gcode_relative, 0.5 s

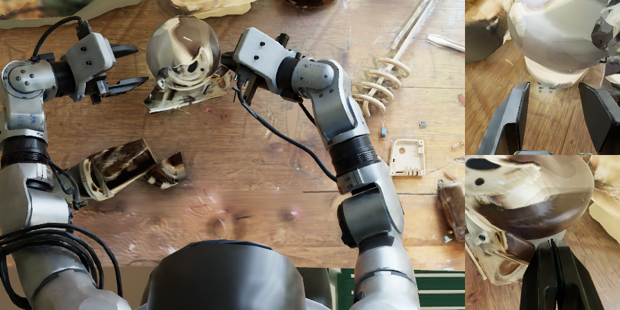R 366 17 52, 32 80 -51, 92 -38 -1, 0. L 352 153 55, 31 -81 -50, -93 -36 0, 41. Camera 135 11 865, 11 -1 -99, 2 -100 1

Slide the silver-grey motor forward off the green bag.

T1 G91 G1 X6.6 Y7.2 Z-1.9 A0.0 B-0.2 C1.3 S0.0
T2 G91 G1 X1.5 Y-21.4 Z0.7 A0.0 B0.1 C-1.4 S41.0
